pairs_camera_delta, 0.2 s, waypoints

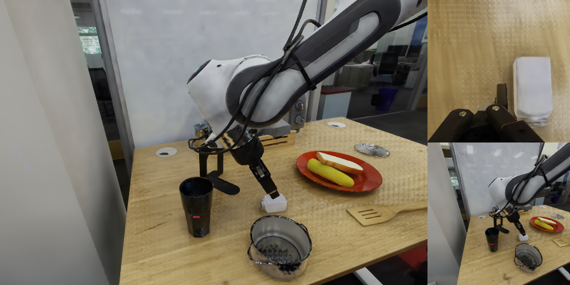R 150 117 552, 53 75 39, 10 40 -91, 60. Camera 414, -3 -91 -42

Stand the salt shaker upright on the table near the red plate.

position x=+5 y=+38 z=+19 rotation rx=+0.3 ry=+0.0 rz=+0.9 grip=-1
